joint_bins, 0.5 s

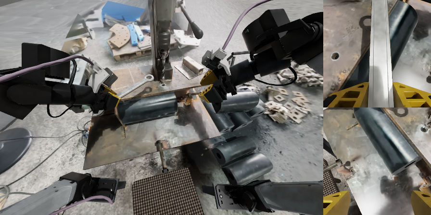R joints 16 93 103 -76 -38 -51, 309 -116 302, 15 68 -71, 97 -24 -3, 60. L joints -7 67 68 -51 27 28, 293 200 260, 53 -51 -68, -70 -71 -1, 21. Camera 45 16 560, 57 3 -82, 4 -100 0

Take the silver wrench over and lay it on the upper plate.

128 128 127 128 128 128 163 100 183 152 167 34 29 0
